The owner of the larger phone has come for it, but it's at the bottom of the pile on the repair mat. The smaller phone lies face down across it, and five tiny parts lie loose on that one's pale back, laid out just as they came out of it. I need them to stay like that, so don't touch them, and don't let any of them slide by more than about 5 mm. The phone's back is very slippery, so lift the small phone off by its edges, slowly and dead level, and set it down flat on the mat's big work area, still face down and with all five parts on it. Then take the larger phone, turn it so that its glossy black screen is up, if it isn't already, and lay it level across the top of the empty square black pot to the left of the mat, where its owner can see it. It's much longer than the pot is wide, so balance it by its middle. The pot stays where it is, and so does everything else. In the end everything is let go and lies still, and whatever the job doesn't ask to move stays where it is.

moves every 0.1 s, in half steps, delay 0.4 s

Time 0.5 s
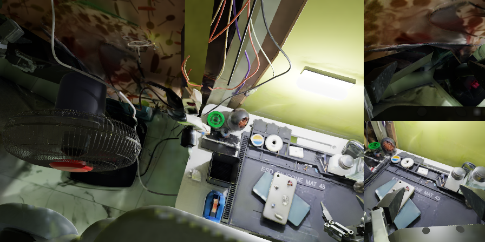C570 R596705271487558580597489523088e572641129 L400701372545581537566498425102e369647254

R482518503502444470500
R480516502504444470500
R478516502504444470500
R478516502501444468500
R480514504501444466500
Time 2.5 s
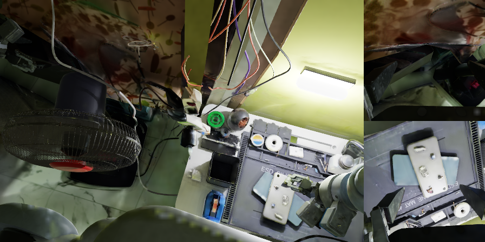C570 R574720274487599506416486553088e633594213 L400701372545581537566498425102e369647254

hold
hold
hold
R502514499
R502528501
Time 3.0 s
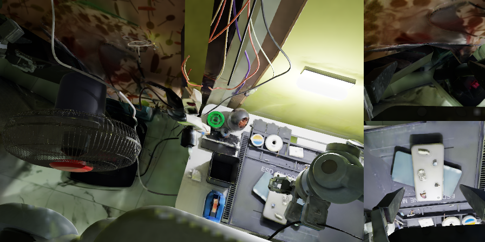C570 R569722274500600500406500535088e628589236 L400701372545581537566498425102e369647254

R502546499500502500500
R504558499
R505556494
R503548497
R501534498
R502526499
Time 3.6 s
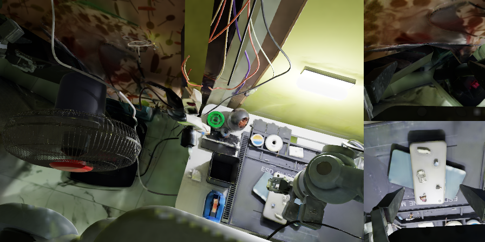C570 R570728274500600500406500535088e627592239 L400701372545581537566498425102e369647254

R502516499
R502510499
R500504500
hold
hold
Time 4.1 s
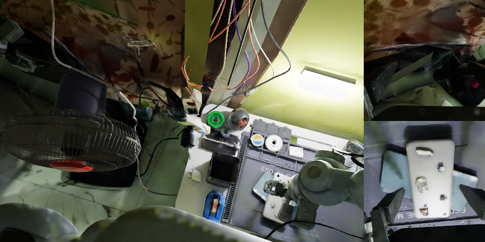C570 R570737274500600500406500535088e626598244 L400701372545581537566498425102e369647254

hold
R500502500500502500494
R500502500500502500494
R500502500500500500489
R500502500500500500489
R500500500500500500489
R500500500500500500489
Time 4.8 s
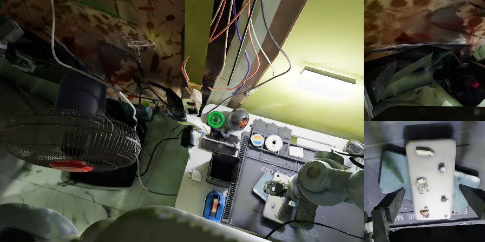C570 R570738274500600500407500536085e626598244 L400701372545581537566498425102e369647254

R500500500500500500489
R500500500500500500489
R500500500500500500494
R500498500500500500460
R500496500500500500460
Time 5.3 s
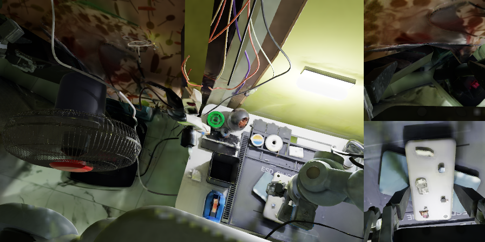C570 R570739274500600500407500536070e626598244 L400701372545581537566498425102e369647254

R500492500500500500460
R501490498
R505490496
R508490493
R516492491
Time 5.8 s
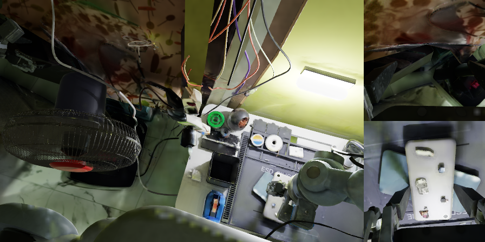C570 R570738274500600500407500536070e626598244 L400701372545581537566498425102e369647254

R521494488
R529496485
R532498482
R538498481
R540498480
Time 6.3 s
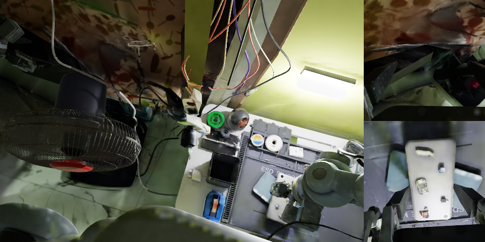C570 R573736273500600500407500536070e628597240 L400701372545581537566498425102e369647254

R542498479
R546500478
R548500478
R548500480
R546500480
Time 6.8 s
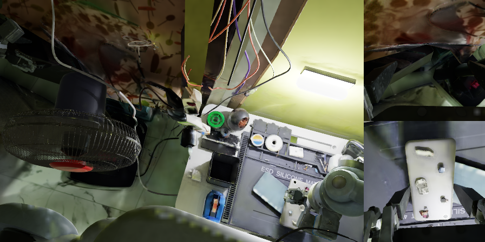C570 R582736268500600500406500535070e631595229 L400701372545581537566498425102e369647254

R546498480
R544498481
R541500484
R537504485
R530506489
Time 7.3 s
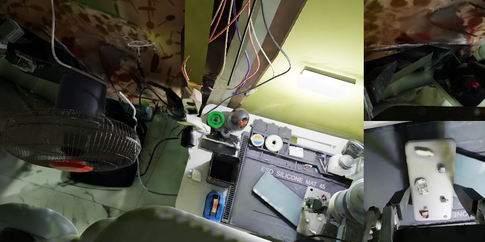C570 R594736263500600499406500535070e634596215 L400701372545581537566498425102e369647254

R519504492
R515506496
R513508494e499494502
R511508495e498492509
R508508498
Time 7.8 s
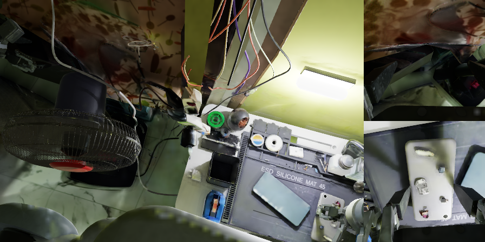C570 R602737259500600499407500536070e634597204 L400701372545581537566498425102e369647254

R506510500
R504508501
R503508503
R501510504
R501508502
